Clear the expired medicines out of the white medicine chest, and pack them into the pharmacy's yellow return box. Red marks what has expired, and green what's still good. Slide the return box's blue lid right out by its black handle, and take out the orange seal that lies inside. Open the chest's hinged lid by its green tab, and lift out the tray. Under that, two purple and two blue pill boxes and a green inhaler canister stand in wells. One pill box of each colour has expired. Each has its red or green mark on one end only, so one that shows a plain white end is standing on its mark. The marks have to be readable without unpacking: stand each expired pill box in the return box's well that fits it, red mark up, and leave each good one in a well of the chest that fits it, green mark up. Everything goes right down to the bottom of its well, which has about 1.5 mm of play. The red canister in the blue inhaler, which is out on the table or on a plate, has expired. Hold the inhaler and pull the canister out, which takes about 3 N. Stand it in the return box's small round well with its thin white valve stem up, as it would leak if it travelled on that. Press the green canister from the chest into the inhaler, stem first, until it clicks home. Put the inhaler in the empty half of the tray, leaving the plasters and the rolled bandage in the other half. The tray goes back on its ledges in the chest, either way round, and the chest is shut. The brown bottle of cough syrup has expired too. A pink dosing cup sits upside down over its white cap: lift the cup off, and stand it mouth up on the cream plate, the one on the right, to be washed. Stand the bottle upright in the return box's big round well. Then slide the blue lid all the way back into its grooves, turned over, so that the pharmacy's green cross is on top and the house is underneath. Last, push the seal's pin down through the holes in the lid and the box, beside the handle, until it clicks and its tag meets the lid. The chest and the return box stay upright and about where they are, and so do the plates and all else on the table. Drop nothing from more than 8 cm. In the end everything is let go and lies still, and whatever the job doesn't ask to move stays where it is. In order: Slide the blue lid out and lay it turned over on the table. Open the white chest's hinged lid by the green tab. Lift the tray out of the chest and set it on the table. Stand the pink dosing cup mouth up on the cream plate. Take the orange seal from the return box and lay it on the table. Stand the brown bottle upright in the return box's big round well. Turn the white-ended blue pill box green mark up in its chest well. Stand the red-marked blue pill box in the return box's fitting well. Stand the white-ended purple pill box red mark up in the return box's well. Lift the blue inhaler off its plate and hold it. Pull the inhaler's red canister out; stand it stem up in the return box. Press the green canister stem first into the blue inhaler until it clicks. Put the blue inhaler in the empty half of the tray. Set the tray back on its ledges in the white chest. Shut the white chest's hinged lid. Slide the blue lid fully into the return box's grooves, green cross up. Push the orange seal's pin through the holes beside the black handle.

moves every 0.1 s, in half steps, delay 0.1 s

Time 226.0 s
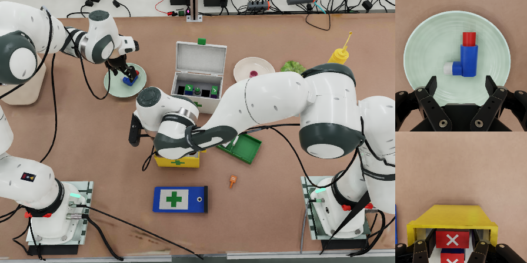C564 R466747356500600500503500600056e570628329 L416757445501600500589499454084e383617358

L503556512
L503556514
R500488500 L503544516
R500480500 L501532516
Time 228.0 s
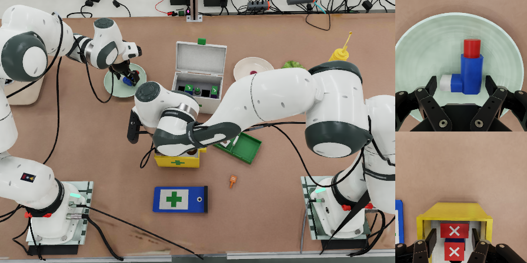C564 R467741356500600499503501600056e573625328 L417766447500600500589499455084e384622364

L498496496
L498496496
L498496496
R498472500 L498496496
R498442500 L498496496
R498430500 L498496496
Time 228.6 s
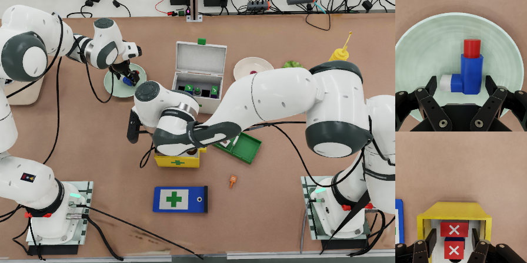C564 R466739356500600500502500600056e573624328 L417766447500600500589499455084e384622364

R502424504 L498496496500500500460
R506428508498500502500 L498496496500500500460
R513440531494496508500 L498496496500500500460
R520448551489492512500 L498498494500500500460
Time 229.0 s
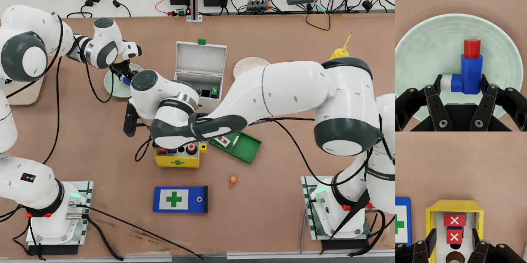C564 R466727357499600500502500600056e577621329 L417765447500600500589500455063e384622364

R527458567483488517500 L498500494500500500460
R535466570477486519500 L498498496500500500460
R537468568477484521500 L498498498500500500460
R528478543481488519500
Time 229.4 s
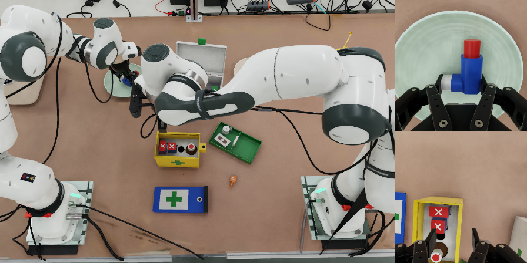C564 R470720371493599492495508600056e582618333 L416765446500600500589500454062e384622363

R524478539483490521500
R522476539483488523500
R524472551481488525500
R518478541485492521500
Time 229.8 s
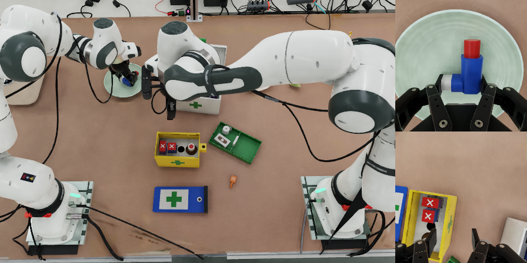C564 R475715381484597483486515598056e587616338 L416765446500600500589500455062e384622363

R526476545487494523500 L502484502
R532474541487492525500 L502468502
R540470548485492529500 L500452500
R534476538489496526500 L500458496
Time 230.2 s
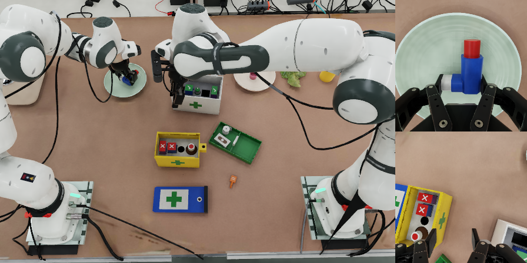C564 R479711389476594477480518596056e591614341 L416762447500600501589500455062e384620362

R542476538491500528500 L500448494
R549474534493502530500 L502442492
R556470539495502534500 L502432490
R549478530497504528500 L504446490
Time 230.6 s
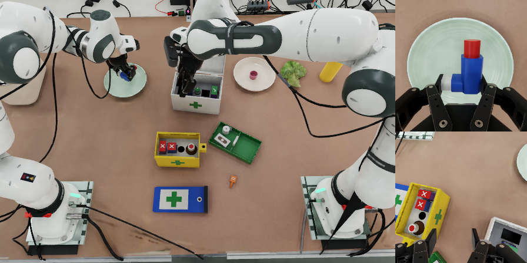C564 R485707397465589472476520595056e597611343 L416754448499600501589501454062e383617358

R557478529501508530500 L507448488
R561478525503512534500 L509452486
R569478527504514536500 L511454484496502494490
R587478526506518536500 L513456477496508490490
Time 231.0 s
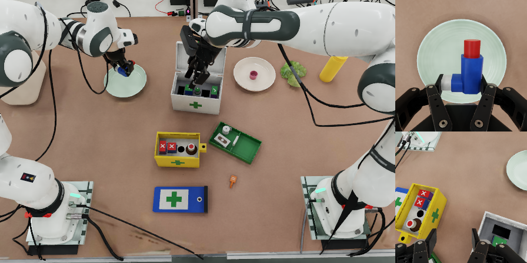C564 R495703404450582473476516596056e606607340 L416745447499600502589502454062e382613353

R595478524508522536500 L517460467499514488490
R591480518509522532500 L516466463499516486490
R597482514509524532500 L518464451501524482490
R599480514508526534500 L523462443503530478490
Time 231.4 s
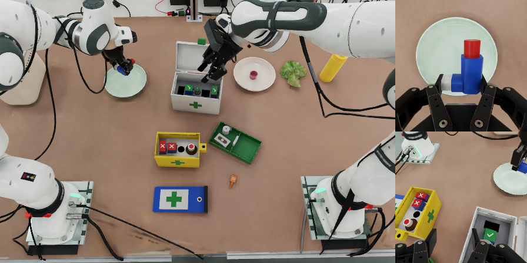C564 R505700407436574479480510597056e614603335 L417741443502600502586499449062e380609348

R593484516509524532500 L520464445507530478490
R599484518511526532500 L521458437511534476490
R599482520511528532500 L523454431513538475490
R583486518507524526500 L521458443511532478490
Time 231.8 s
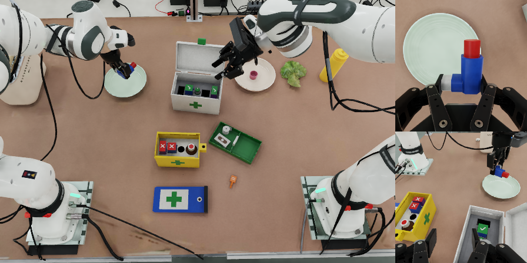C564 R517697410423562488488504599056e622600328 L421736434514599503576491435062e378605339

R569490513505520520500 L519454441515534479490
R554492510505518518500 L523450439517538477490
R536494508503514516500 L520458453517530481490
R514504505501512512500 L518454447519532481490
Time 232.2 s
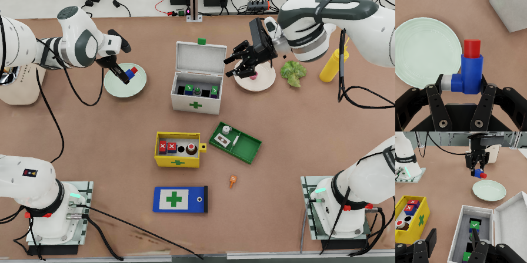C564 R525696411417556495494500600056e627599324 L423730424524597505563488423062e377600327

R494514504500510508500 L521450441521534479490
R490514504500508506500 L520456455519528483490
R494514506500508504500 L522452447521530483490
R498514510500508502500 L529446441525534479490
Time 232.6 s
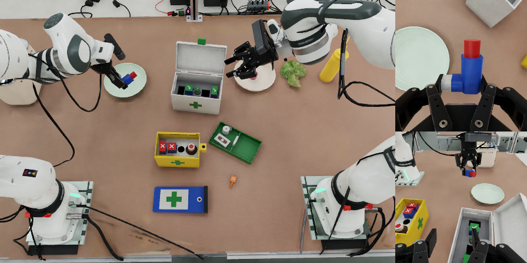C564 R524696410416554495495500600056e627599324 L425725416533594508550489414062e377598315

R501514512500508502500 L528452451521530481490
R503514514500508502500 L532448445523532479490
R503514514500508502500 L541442442525534475490
R503516512500508500500 L538450456519528479490
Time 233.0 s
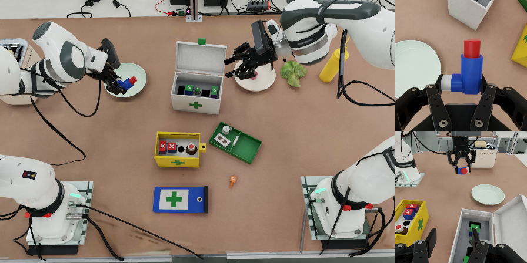C564 R524696411415553496496500600056e627599324 L428720408543590511535495407062e375598304

R504512508 L552448458521528473490
R502506504 L568446461523528467490
L559456473519524473490
R500496502 L571460479517522471490
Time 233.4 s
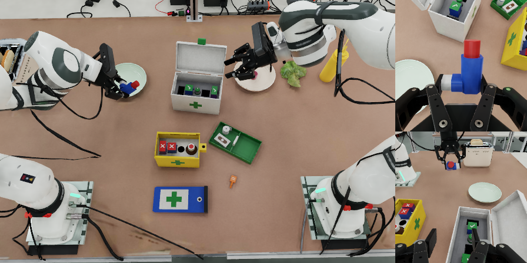C564 R524698412415553498498500600056e626599325 L435715400555582513522501402062e372598297

R500496500 L585458488518520465490
L582462496516518465490
L590468504512516464490
L597474514510514462490
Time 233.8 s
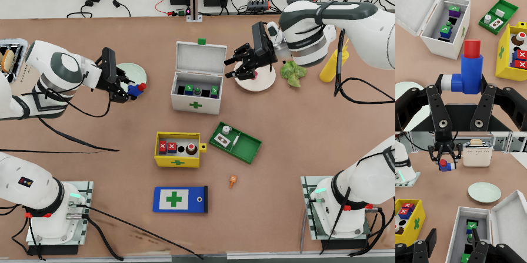C564 R524698412415553498498501600056e626599325 L444712398567573514516504401062e370598297

L603480525510512462490
L612488539508510462490
L618494551504510462490
L623498561502510462490
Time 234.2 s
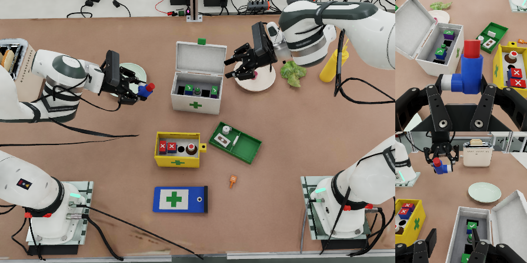C564 R524698412415553498498501600056e626599325 L456709396579560512512505401062e371598302

L599502560501506470490
L601506565503504470490
L605504563503504466490
L617500563504506462490
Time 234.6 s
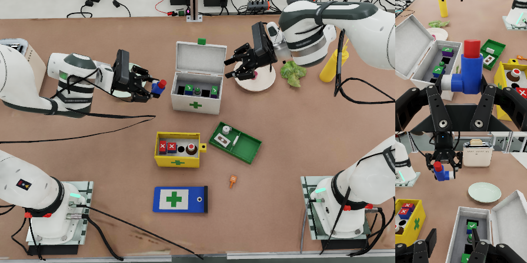C564 R524698412415553498498500600056e626599325 L468709400587548509509502400062e376598314

L598502558503504468490
L599504562503504468490
L605504563503502466490
L615502563504504462490
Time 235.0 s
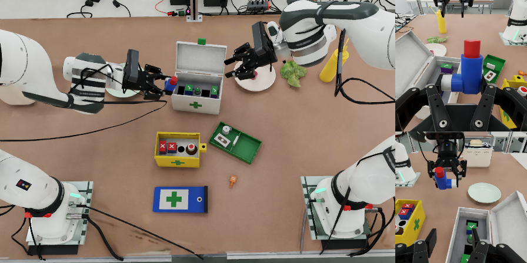C564 R524697412415553499498500600056e627599324 L482709403594532505506500400062e382601327

L598506558503502470490
L602510559503502470490
L605508561503502466490
L615506561504502462490
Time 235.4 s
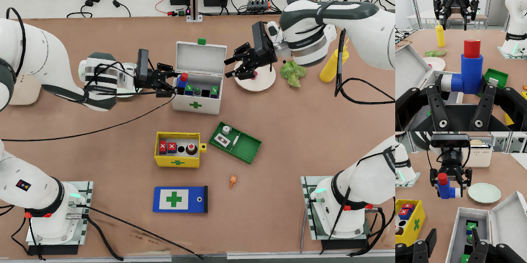C564 R524697412415553499498500600056e627599324 L492709406598521503503499400062e387605336

L600508556503500468490
L594514554503498472490
L586512552503498476490
L582508548505498478490
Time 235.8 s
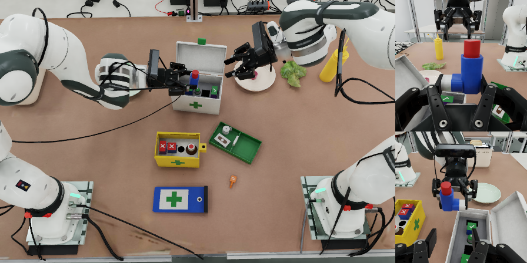C564 R524697412415553499498500600056e627599324 L503710409600509500500498400062e392611346

L574506545505498480490
L558504541505496482490
L550506538505494486490e539538532
L547506534505494488490e537534524
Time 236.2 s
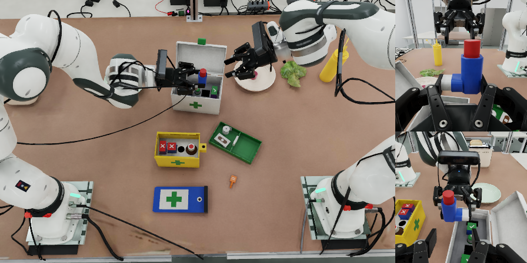C564 R524697412415553499498500600056e627599324 L509710411600504499499498400062e395615350

L545508532504494490490
L543508530504494492490
L541508532504494492490
L539510534504494492490
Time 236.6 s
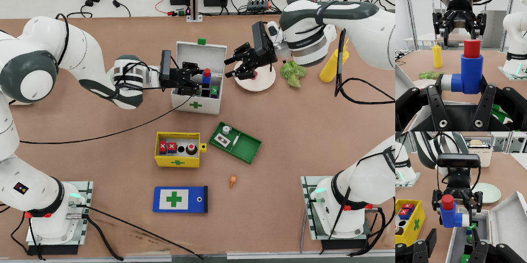C564 R524697412415553499498500600056e627599324 L513710411600503499499498400062e398616351

L536512536504494492490
L532512535504494494490
L528512535504494494490e527528517
L525512533504492494490e525526517
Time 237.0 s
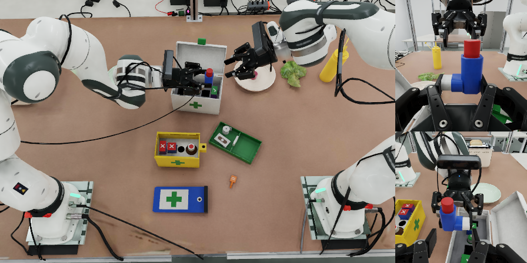C564 R524697412415553499498500600056e627599324 L515710411600503498498499400062e399617351

L523512531502494494490
L521510529502494494490
L521508531502494492490
L517508527502494494490
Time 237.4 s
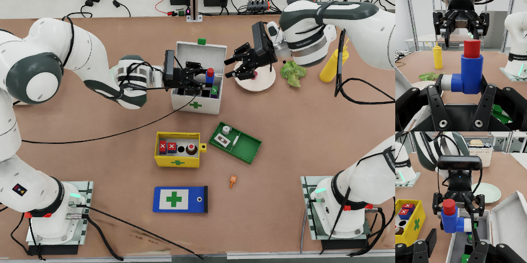C564 R524697412415553498498500600056e627599324 L516710413600502500500499400062e400618351

L513510519502498496490
L508506508
L504500504
L500496500
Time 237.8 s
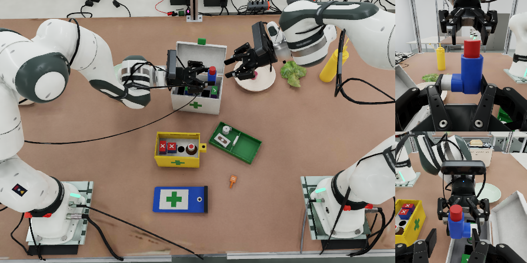C564 R524697412415553498498500600056e627599324 L518712415600500501501499400062e402621354

L498494496
L496494496
L496496496
L496496496
L496496496
L496496496
L496496496
L496496496
R486512501500500502500 L496496496
R470522501 L496496496
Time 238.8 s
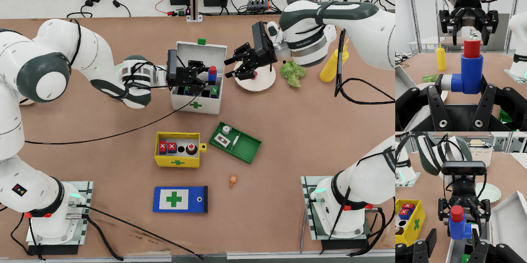C564 R524697412415553499499500600056e626599325 L518712416600500501501500400062e402621354

R458534502500502504500 L496496496
R450544504 L494498496
R450546508 L494500496
R451540514 L496502496
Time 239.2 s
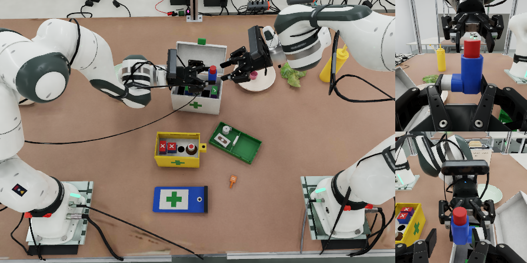C564 R519701409414552499500502600056e624599326 L518711415600500501501500400062e402620353

R453532520 L496502498e511496488
R455528522 Le513498489
R465520522
R473514521 L504496498
